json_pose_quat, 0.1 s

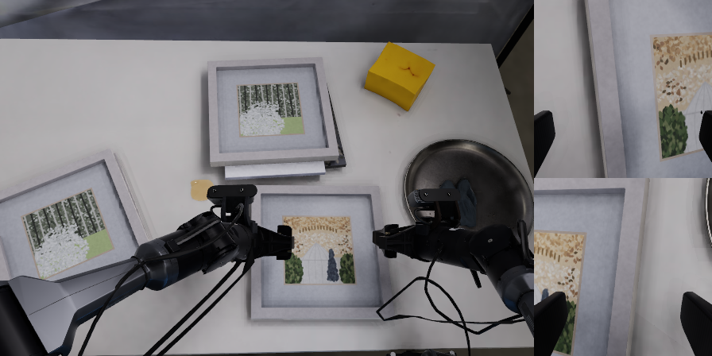R 237 -280 75, 39 28 -88, 7 -96 -28, 80. L 239 -22 78, 27 -31 -91, -15 -95 28, 100. Camera 1 3 860, 42 -6 -91, -5 -100 4
{"right": {"position": [0.237, -0.280, 0.075], "rotation": [0.144, -0.968, -0.005, -0.204], "gripper": 0.080}, "left": {"position": [0.239, -0.022, 0.078], "rotation": [0.150, 0.976, -0.054, 0.146], "gripper": 0.100}}

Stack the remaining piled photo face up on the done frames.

{"right": {"position": [0.230, -0.271, 0.073], "rotation": [0.151, -0.967, -0.008, -0.206], "gripper": 0.078}, "left": {"position": [0.237, -0.027, 0.076], "rotation": [0.147, 0.978, -0.049, 0.142]}}
